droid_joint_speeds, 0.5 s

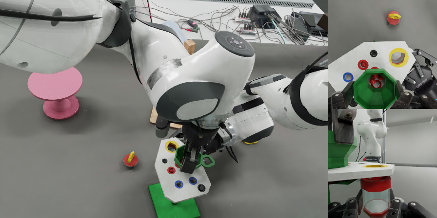R joints 77 51 -36 -125 128 73 -155, 264 40 113, -36 93 3, 93 36 0, 40. L joints -22 10 -46 -122 9 129 -144, 209 10 204, 0 1 -100, 94 -33 0, 68. Camera -116 197 787, 63 -19 -75, -13 -98 14

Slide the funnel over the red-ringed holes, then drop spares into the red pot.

[0.00, 0.00, 0.00, 0.00, 0.00, 0.00, 0.00, 0.99, -0.02, 0.02, 0.00, 0.02, 0.02, -0.01, -0.02, 0.67]
